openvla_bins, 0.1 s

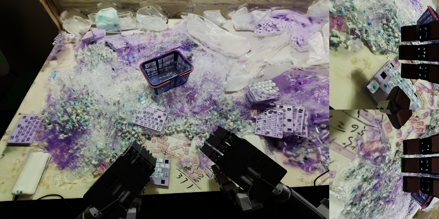R 169 172 501, -86 28 43, -8 -90 43, 36, tips -23 92 161, -34 129 158, -38 149 132, -36 167 106. L -83 216 512, 81 23 54, 4 90 -44, 32, tips -19 -100 155, -32 -132 149, -39 -149 123, -38 -168 98. Camera 619, 2 -53 -85

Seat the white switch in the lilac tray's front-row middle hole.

128 128 128 128 128 128 76 128 128 128 128 128 128 128 128 128 128 128 128 130 126 131 121 132 133 95 126 129 129 130 119 135 130 118 135 130 119 134
